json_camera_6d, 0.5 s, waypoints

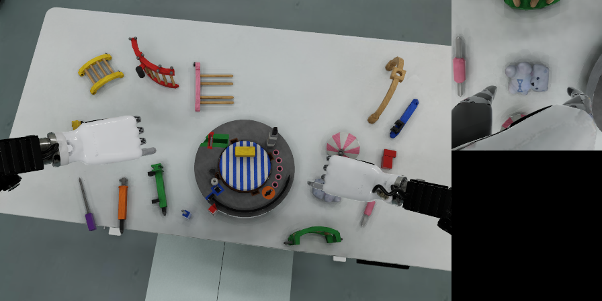R 243 85 772, -2 30 95, -97 -24 6, 86, tips -27 114 207, -27 209 204, -39 127 163, -60 130 156, -82 134 150. L -188 6 693, 11 26 96, 98 -21 -5, 61, tips 27 104 189, 28 197 197, 37 127 148, 58 132 142, 80 136 135. Camera 773, -1 -29 -96
{"right": {"position": [0.243, 0.085, 0.772], "rotation": [-0.250, 0.923, -0.294, -0.968, -0.245, 0.055], "gripper": 0.086, "thumb": [-0.027, 0.114, 0.207], "index": [-0.027, 0.209, 0.204], "middle": [-0.039, 0.127, 0.163], "ring": [-0.060, 0.130, 0.156], "little": [-0.082, 0.134, 0.150]}, "left": {"position": [-0.188, 0.006, 0.693], "rotation": [-0.184, -0.942, 0.279, 0.977, -0.205, -0.051], "gripper": 0.061, "thumb": [0.027, 0.104, 0.189], "index": [0.028, 0.197, 0.197], "middle": [0.037, 0.127, 0.148], "ring": [0.058, 0.132, 0.142], "little": [0.080, 0.136, 0.135]}}

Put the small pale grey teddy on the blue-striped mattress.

{"right": {"position": [0.239, 0.094, 0.802], "rotation": [-0.233, 0.926, -0.299, -0.972, -0.228, 0.052], "gripper": 0.091, "thumb": [-0.027, 0.114, 0.207], "index": [-0.027, 0.209, 0.205], "middle": [-0.039, 0.127, 0.163], "ring": [-0.060, 0.130, 0.156], "little": [-0.082, 0.134, 0.150]}, "left": {"position": [-0.188, 0.006, 0.693], "rotation": [-0.185, -0.942, 0.280, 0.977, -0.206, -0.049], "gripper": 0.066, "thumb": [0.027, 0.104, 0.189], "index": [0.028, 0.197, 0.198], "middle": [0.037, 0.127, 0.148], "ring": [0.058, 0.132, 0.142], "little": [0.080, 0.136, 0.135]}}
